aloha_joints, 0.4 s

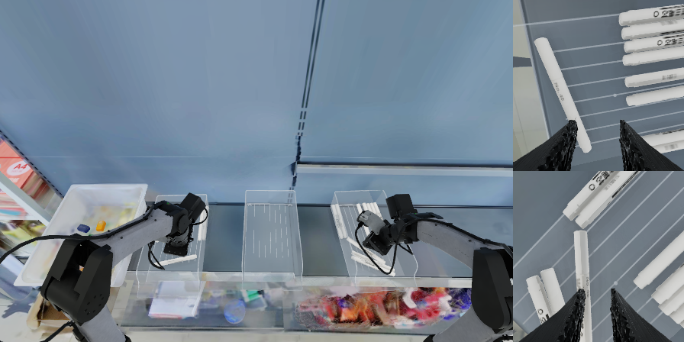R joints 5 99 57 -33 -15 -40, 343 -330 42, 24 27 -93, 73 -69 -1, 25. L joints -25 103 69 -54 -15 -110, 314 304 58, 14 22 -97, 99 -10 12, 40. Camera -67 38 890, 65 1 -76, 1 -100 -1
[-0.435, 1.805, 1.208, -0.939, -0.268, -1.925, 0.43, 0.084, 1.731, 1.003, -0.572, -0.255, -0.702, 0.27]

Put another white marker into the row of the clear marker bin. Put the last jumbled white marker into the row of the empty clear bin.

[-0.450, 1.795, 1.160, -0.979, -0.314, -2.022, 0.44, 0.079, 1.682, 0.982, -0.579, -0.295, -0.760, 0.28]
